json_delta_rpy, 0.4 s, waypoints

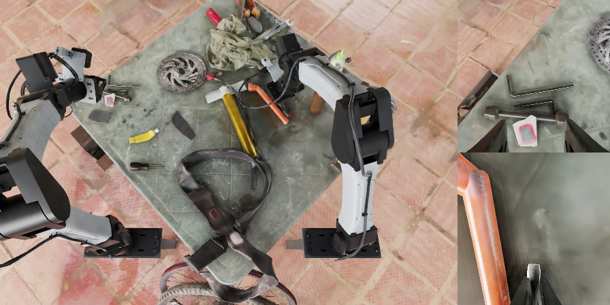R 456 -151 25, 17 11 -98, 50 -87 -1, 8. L 438 391 146, 72 -14 -68, -19 -98 0, 43. Camera -11 6 828, 32 0 -95, 0 -100 0

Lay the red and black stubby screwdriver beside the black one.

{"right": {"position": {"x": 2.7, "y": -0.3, "z": 15.3}, "rotation": {"roll": -0.1, "pitch": -0.1, "yaw": -0.5}, "grip": 0.00}, "left": {"position": {"x": 0.1, "y": 0.1, "z": 0.5}, "rotation": {"roll": 0.0, "pitch": 0.2, "yaw": -0.4}}}
